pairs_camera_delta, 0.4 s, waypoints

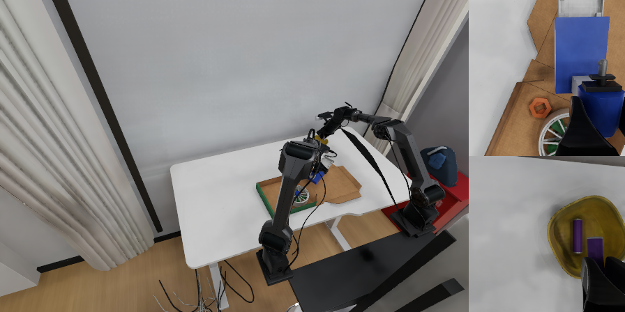R 510 -114 1371, -11 45 89, 92 -28 26, 13. L 366 64 1112, 31 46 83, 70 49 -53, 34. Camera 961, -1 -73 -69

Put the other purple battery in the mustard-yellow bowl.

R: position x=+0 y=+17 z=+56 rotation rx=-1.0 ry=+0.4 rz=+1.8 grip=-13 | L: position x=+0 y=+0 z=+0 grip=-14
